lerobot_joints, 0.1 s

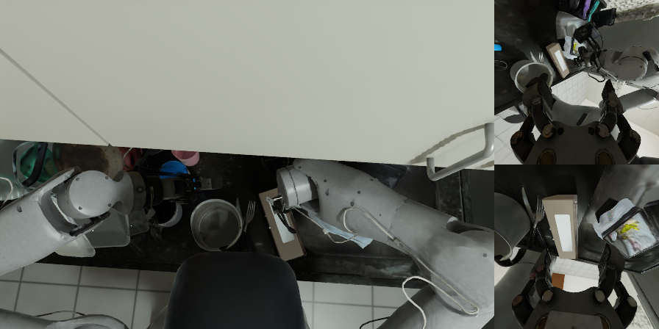R joints -124 69 130 -112 61 30 51, 336 -123 131, -3 0 -100, 38 -93 -1, 94. L joints 123 18 -147 -130 -86 30 -29, 335 79 314, 25 -76 -60, 3 -61 79, 91. Camera 181 -17 1112, 25 2 -97, 7 -100 0
{"right_j1.pos": -123.9, "right_j2.pos": 68.7, "right_j3.pos": 130.2, "right_j4.pos": -112.1, "right_j5.pos": 60.8, "right_j6.pos": 30.4, "right_j7.pos": 50.8, "right_grip.pos": 78, "left_j1.pos": 122.7, "left_j2.pos": 17.6, "left_j3.pos": -147.0, "left_j4.pos": -129.8, "left_j5.pos": -85.6, "left_j6.pos": 30.2, "left_j7.pos": -28.7, "left_grip.pos": 75}

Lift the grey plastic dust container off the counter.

{"right_j1.pos": -130.3, "right_j2.pos": 76.5, "right_j3.pos": 132.7, "right_j4.pos": -103.7, "right_j5.pos": 63.0, "right_j6.pos": 32.0, "right_j7.pos": 51.5, "right_grip.pos": 83, "left_j1.pos": 126.3, "left_j2.pos": 22.0, "left_j3.pos": -146.9, "left_j4.pos": -129.7, "left_j5.pos": -90.5, "left_j6.pos": 26.9, "left_j7.pos": -24.6, "left_grip.pos": 70}
